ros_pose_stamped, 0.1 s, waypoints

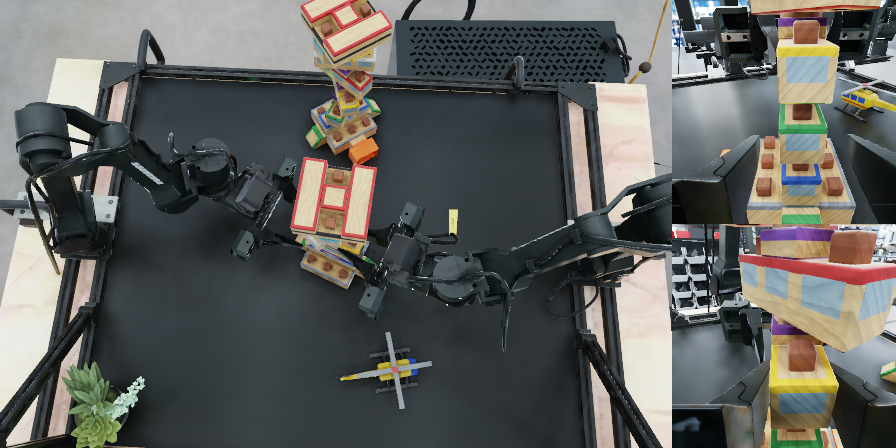R -15 -22 144, 38 91 -14, 92 -39 0, 31. L 18 56 101, -38 -91 -14, -92 39 0, 56. Camera -223 -13 959, 28 2 -96, 5 -100 0
right_pose: {position: {x: -0.0148, y: -0.0216, z: 0.1436}, orientation: {x: -0.629, y: -0.418, z: -0.547, w: 0.362}}
right_gripper: {position: 0.0313}
left_pose: {position: {x: 0.0180, y: 0.0561, z: 0.1006}, orientation: {x: 0.417, y: -0.628, z: 0.365, w: 0.547}}
left_gripper: {position: 0.0565}

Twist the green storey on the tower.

right_pose: {position: {x: -0.0146, y: -0.0215, z: 0.1436}, orientation: {x: -0.631, y: -0.419, z: -0.544, w: 0.361}}
right_gripper: {position: 0.0000}
left_pose: {position: {x: 0.0141, y: 0.0493, z: 0.0989}, orientation: {x: 0.419, y: -0.627, z: 0.363, w: 0.547}}
left_gripper: {position: 0.0580}
